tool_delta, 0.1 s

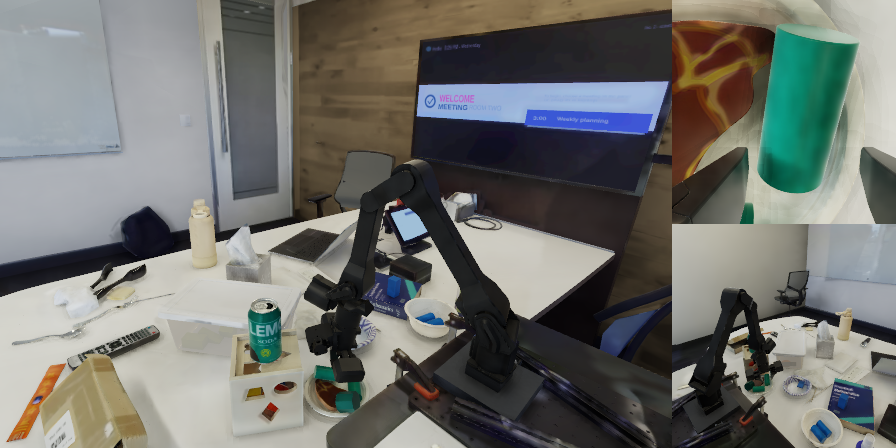R 21 594 685, -14 98 12, -22 -15 96, 42. Camera 636, 1 33 94, 100 -4 0

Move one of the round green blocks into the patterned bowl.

R500500504500500500501
